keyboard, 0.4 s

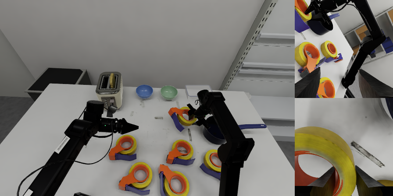R 281 713 493, -20 97 12, 52 21 -83, 27. L -43 522 328, 96 27 10, 28 -81 -52, 50. Camera 802, 1 72 70, 100 -2 0

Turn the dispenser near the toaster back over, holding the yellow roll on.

R> d16 f23 s13 k7 e3 l4 x27 L> a1 i2 j1 x1
